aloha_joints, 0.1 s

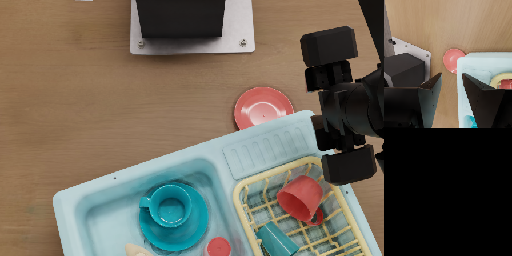R joints 32 132 97 -82 -5 -73, 266 180 157, -43 -17 -89, 87 19 -46, 33. Camera 539 11 787, -36 1 -93, 2 100 0
[0.553, 2.304, 1.685, -1.427, -0.085, -1.267, 0.38]

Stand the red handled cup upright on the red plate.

[0.444, 2.378, 1.809, -1.417, -0.189, -1.038, 0.39]
